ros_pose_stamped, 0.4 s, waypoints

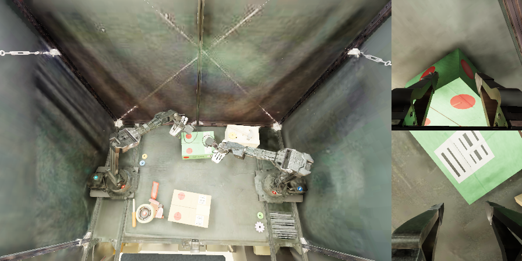R 172 -124 85, 10 18 -98, 85 -53 -1, 53. L 320 107 83, -14 -20 -97, 84 -54 0, 54. Camera -175 8 1137, 44 0 -90, 2 -100 1
right_pose: {position: {x: 0.1720, y: -0.1235, z: 0.0846}, orientation: {x: -0.869, y: -0.483, z: -0.091, w: 0.055}}
right_gripper: {position: 0.0535}
left_pose: {position: {x: 0.3197, y: 0.1068, z: 0.0827}, orientation: {x: 0.872, y: 0.474, z: -0.109, w: 0.057}}
left_gripper: {position: 0.0536}

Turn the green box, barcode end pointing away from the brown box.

right_pose: {position: {x: 0.1864, y: -0.1213, z: 0.0822}, orientation: {x: -0.872, y: -0.475, z: -0.104, w: 0.059}}
right_gripper: {position: 0.0546}
left_pose: {position: {x: 0.3198, y: 0.1068, z: 0.0828}, orientation: {x: 0.872, y: 0.473, z: -0.109, w: 0.058}}
left_gripper: {position: 0.0546}
